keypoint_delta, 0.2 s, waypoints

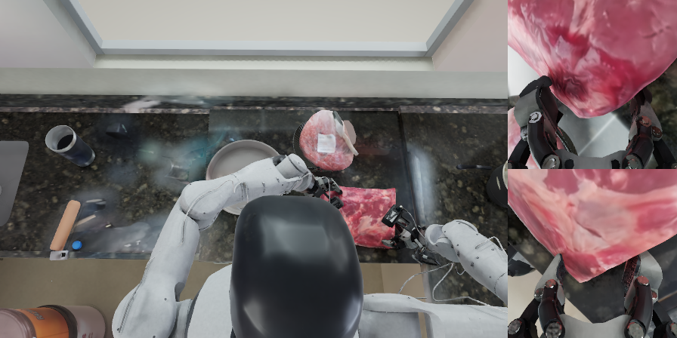R 462 1137 179, -40 89 21, 68 13 72, 72. L 259 1128 310, 65 75 -13, -68 50 -53, 87. Camera 1164, -1 94 35, 100 1 0

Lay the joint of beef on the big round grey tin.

R485492506490490509481492504 L514488487515489495504490489
